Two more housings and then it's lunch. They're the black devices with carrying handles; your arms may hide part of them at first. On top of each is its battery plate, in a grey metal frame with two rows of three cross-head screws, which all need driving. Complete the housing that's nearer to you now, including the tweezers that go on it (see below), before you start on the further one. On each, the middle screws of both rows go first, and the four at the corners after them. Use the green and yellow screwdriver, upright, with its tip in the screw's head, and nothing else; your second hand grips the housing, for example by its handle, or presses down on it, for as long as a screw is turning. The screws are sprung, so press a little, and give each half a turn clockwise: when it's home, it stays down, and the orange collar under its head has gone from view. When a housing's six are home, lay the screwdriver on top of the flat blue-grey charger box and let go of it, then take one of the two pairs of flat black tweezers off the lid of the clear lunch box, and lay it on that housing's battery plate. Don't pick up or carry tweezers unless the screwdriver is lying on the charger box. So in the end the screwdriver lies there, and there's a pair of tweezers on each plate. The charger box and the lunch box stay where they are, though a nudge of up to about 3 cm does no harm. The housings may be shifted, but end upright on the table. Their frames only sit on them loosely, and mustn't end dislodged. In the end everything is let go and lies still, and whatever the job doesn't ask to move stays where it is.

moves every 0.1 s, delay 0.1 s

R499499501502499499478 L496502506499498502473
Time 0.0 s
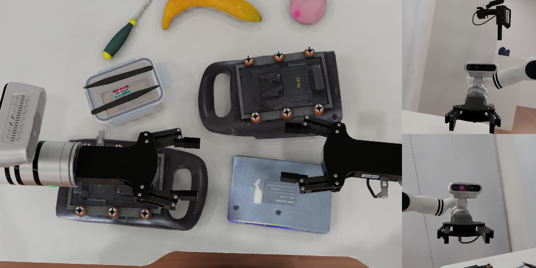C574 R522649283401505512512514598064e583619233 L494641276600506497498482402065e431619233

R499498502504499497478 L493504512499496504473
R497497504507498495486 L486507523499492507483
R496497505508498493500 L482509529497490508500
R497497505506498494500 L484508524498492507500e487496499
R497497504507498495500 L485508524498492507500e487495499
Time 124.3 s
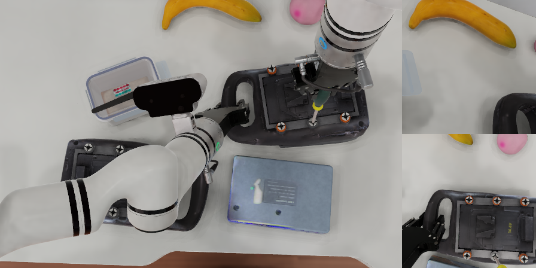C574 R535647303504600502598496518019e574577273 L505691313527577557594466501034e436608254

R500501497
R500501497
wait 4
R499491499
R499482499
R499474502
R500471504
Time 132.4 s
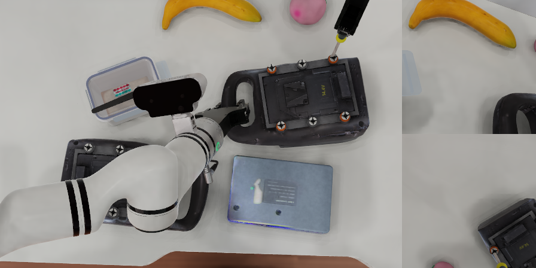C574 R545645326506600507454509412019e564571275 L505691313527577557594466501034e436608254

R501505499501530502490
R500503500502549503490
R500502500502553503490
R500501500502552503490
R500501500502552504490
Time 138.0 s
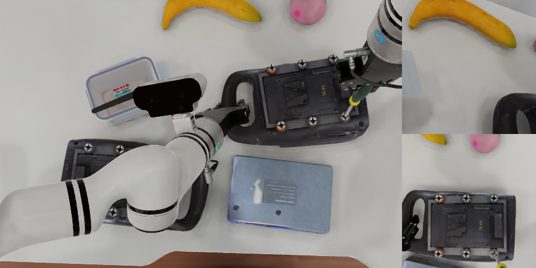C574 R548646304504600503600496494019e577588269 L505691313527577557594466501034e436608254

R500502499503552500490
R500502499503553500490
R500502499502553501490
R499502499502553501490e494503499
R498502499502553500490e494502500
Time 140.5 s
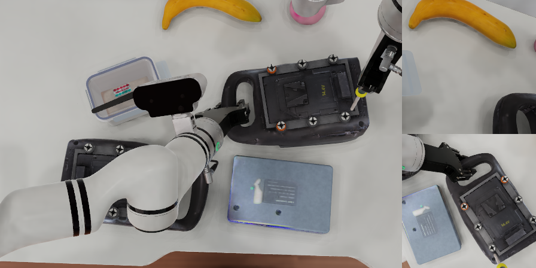C574 R547637303503600499524500597019e584569272 L505691313527577557594466501034e436608254

R500499500500496500490
hold
hold
R494502499500497500490
R488504499500494500490
R477508497499488501490
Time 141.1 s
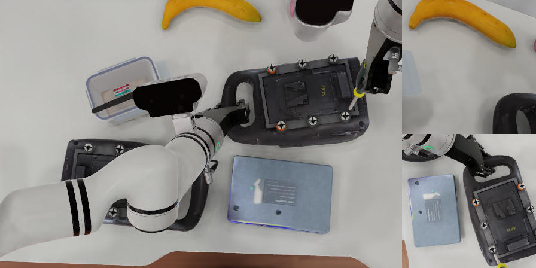C574 R545637303503600499516500599019e581569273 L505691313527577557594466501034e436608254

R471510496499484501490
R467511495499483500490
R466511495499483500490
R467510495499483501490
R471509495500483500490
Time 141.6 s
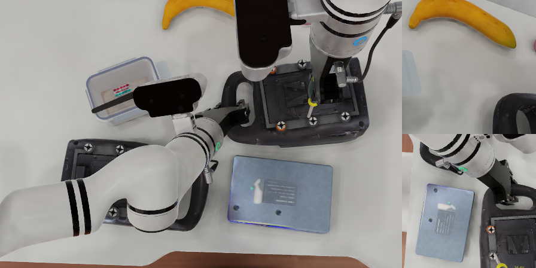C574 R529642301502600498485502599019e571570275 L505691313527577557594466501034e436608254

R479507496500483500490
R485506497499483500490
R494505499499488500490
R497504499499492501490
R500504499500496500490
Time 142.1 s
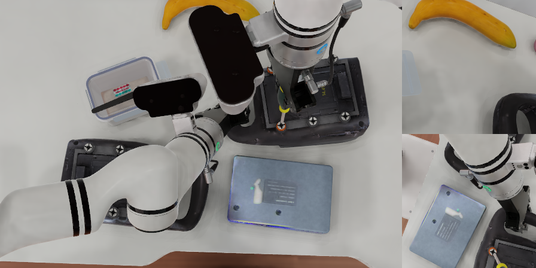C574 R523645301502600498460503592019e565571275 L505691313527577557594466501034e436608254

R501506499
R500507499
R500507500
R501506500500505500490
R501507500500511500490
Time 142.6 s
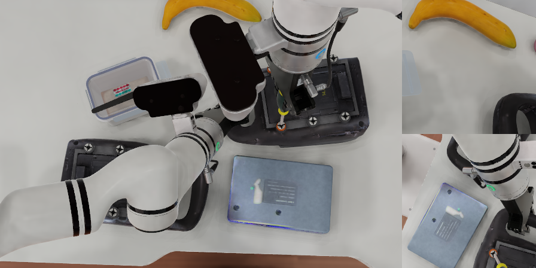C574 R523648300502600498463503593019e565572275 L505691313527577557594466501034e436608254

R501505500501531500490
R501502500502549501490
R501502500503553500490
R500502500503553500490
R500502500503552500490
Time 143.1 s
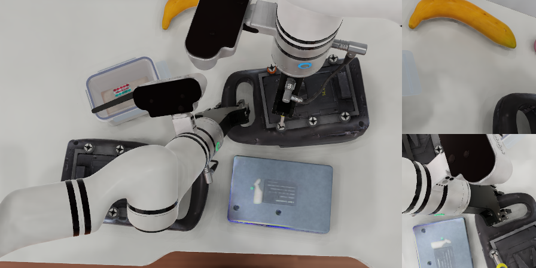C574 R523649300501600501546499589019e566576274 L505691313527577557594466501034e436608254

R501502500502552500490
R501502500502552500490e495516496
R501502499503553500490e493517495
R500502499503552500490
R500502499502552500490
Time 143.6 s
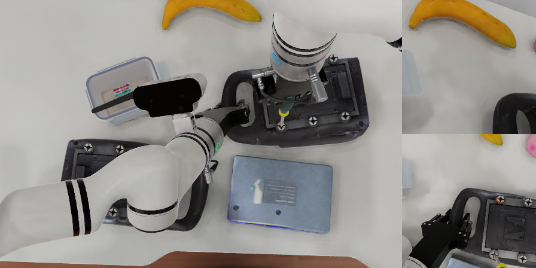C574 R523649301503600504600496505019e563581273 L505691313527577557594466501034e436608254

R500502499502552500490
R500502499503553500490
R500502499503553500490
R500502499502553501490
R500502500502552501490
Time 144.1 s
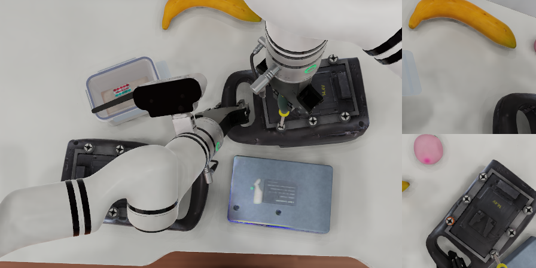C574 R523649301507600503546500411019e559584271 L505691313527577557594466501034e436608254

R499502500502552500490
R498493499501529500490
R498484499500505500490e501484506
R498476500e503477509
R499472503
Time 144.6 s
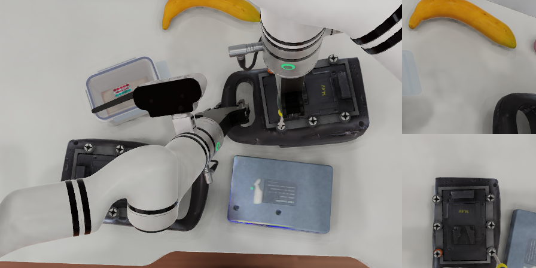C574 R523643300507600502512501401019e557582272 L505691313527577557594466501034e436608254

R500483501500476499490
R500494500498453500490
R500499500497447500490
R501500501498448500490
R500500501498448500490e514490504
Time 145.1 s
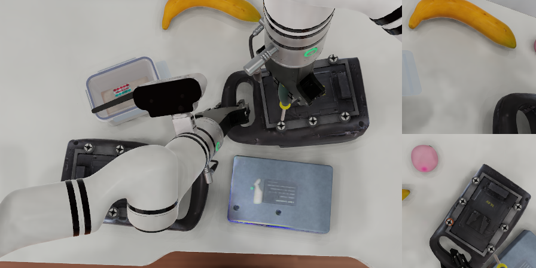C574 R522639300506600504579497439019e560576274 L505691313527577557594466501034e436608254

R501500501497447500490e513488503
R501498502497447500490
R500498501498448500490
R500499500498448501490
R500499500497448501490
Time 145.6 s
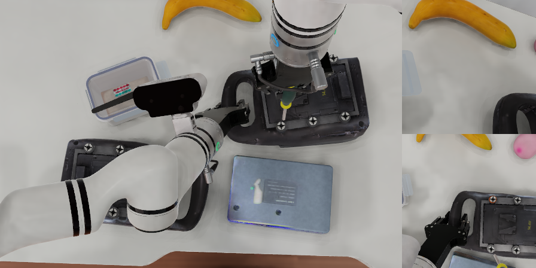C574 R522639300502600503592497538019e564572275 L505691313527577557594466501034e436608254

R501500501497448500490
R500500501498448500490
R500499500499472500490
R500499500500496500490
hold
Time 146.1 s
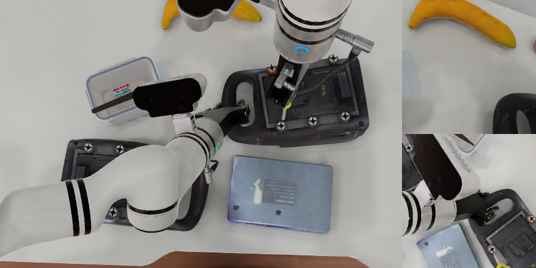C574 R523639300501600501549499587019e565569275 L505691313527577557594466501034e436608254

hold
R499502507501496500490
R499504514501492500490
R498506525502489500490
R497508532503486501490
R497505521502491501490
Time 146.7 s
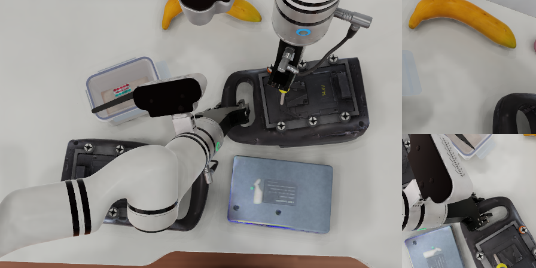C574 R522641310500600504533496594019e563568275 L505691313527577557594466501034e436608254

R498506520502491500490
R496508528502485500490
R497508525503484501490
R496506517503484501490
R499505508502488500490
